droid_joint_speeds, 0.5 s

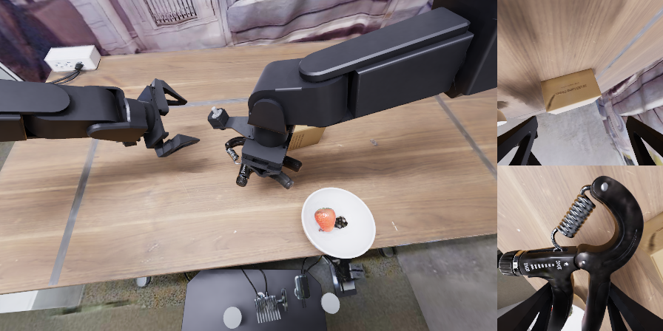R joints -85 17 110 -112 -86 -26 70, 438 -6 127, -1 0 -100, 94 -33 -1, 52. L joints 82 -56 -118 107 -127 1 9, 538 162 128, 45 -62 -64, 89 34 30, 92. Torso joints 20. Base. Camera 218 28 501, 49 0 -87, 1 -100 0

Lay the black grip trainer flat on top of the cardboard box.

[-0.07, 0.07, 0.03, 0.40, -0.06, 0.49, -0.04, 0.60, 0.00, 0.00, 0.00, 0.00, 0.00, 0.00, 0.00, 0.08, 0.000, 0.000, 0.000, 0.000]
